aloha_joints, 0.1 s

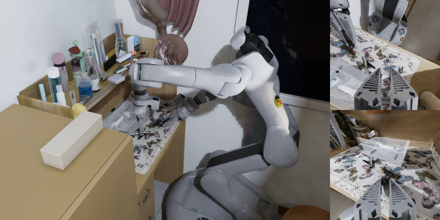R joints -87 3 -14 -144 -29 -58 25, 407 -87 21, 70 26 -67, 35 -94 0, 28. L joints -62 40 130 -109 -7 -5 -61, 451 131 109, 0 0 -100, -40 91 0, 32. Camera -124 1236 1090, 31 -77 -56, -93 -37 0
[-1.085, 0.698, 2.269, -1.894, -0.117, -0.087, -1.065, 0.27, -1.523, 0.050, -0.253, -2.516, -0.502, -1.006, 0.441, 0.23]

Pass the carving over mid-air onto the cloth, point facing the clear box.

[-1.086, 0.698, 2.269, -1.894, -0.117, -0.087, -1.065, 0.28, -1.521, 0.048, -0.254, -2.516, -0.503, -1.010, 0.442, 0.19]
